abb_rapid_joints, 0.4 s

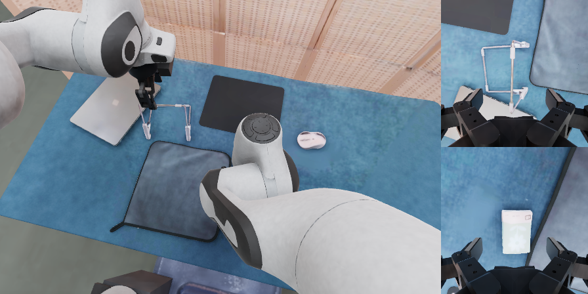R joints 40 13 -10 -138 5 151 140, 435 -12 81, 0 0 -100, -35 94 0, 85. L joints 17 10 -14 -118 1 127 37, 577 281 223, 0 -2 -100, -98 -18 0, 85. Camera 228 12 786, 38 9 -92, 23 -97 0
T_ROB_R: MoveAbsJ [39.7,13.0,-10.4,-138.3,4.9,151.0,139.7], vmax, fine, tool0;
T_ROB_R: g_MoveTo 84.9;
T_ROB_L: MoveAbsJ [16.6,9.6,-13.6,-117.7,1.3,127.3,37.2], vmax, fine, tool0;
T_ROB_L: g_MoveTo 84.9;

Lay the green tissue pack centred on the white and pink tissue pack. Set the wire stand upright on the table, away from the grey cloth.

T_ROB_R: MoveAbsJ [39.7,12.8,-10.6,-138.4,4.5,150.9,139.8], vmax, fine, tool0;
T_ROB_R: g_MoveTo 85.0;
T_ROB_L: MoveAbsJ [16.6,9.6,-14.5,-118.0,2.8,127.1,36.4], vmax, fine, tool0;
T_ROB_L: g_MoveTo 84.8;
